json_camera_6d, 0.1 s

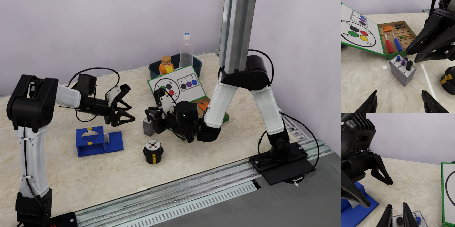R -76 -8 1246, -75 -36 55, 66 -46 60, 17. L -148 -1 1262, 86 19 47, 27 61 -74, 60. Camera 909, -1 -77 -64
{"right": {"position": [-0.076, -0.008, 1.246], "rotation": [-0.033, -0.812, -0.582, 0.658, -0.457, 0.599], "gripper": 0.017}, "left": {"position": [-0.148, -0.001, 1.262], "rotation": [0.425, -0.771, -0.475, 0.274, 0.610, -0.744], "gripper": 0.060}}

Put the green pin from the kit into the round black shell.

{"right": {"position": [-0.067, -0.026, 1.240], "rotation": [-0.065, -0.867, -0.494, 0.674, -0.404, 0.619], "gripper": 0.016}, "left": {"position": [-0.148, -0.001, 1.262], "rotation": [0.423, -0.770, -0.477, 0.272, 0.610, -0.744], "gripper": 0.060}}
